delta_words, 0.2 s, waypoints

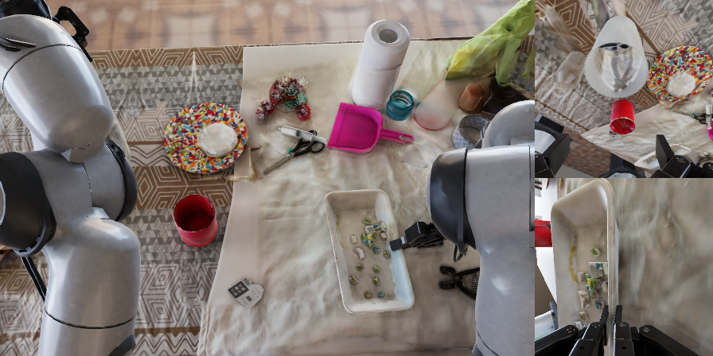R 283 1088 392, -80 59 -11, 58 81 8, 8. L -365 789 614, 36 88 -30, 65 -1 76, 88. Camera 1112, 0 89 45, 100 0 0

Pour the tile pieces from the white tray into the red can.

R left 2 up 9 near 1 ccw 1 close 8 L right 0 close 1
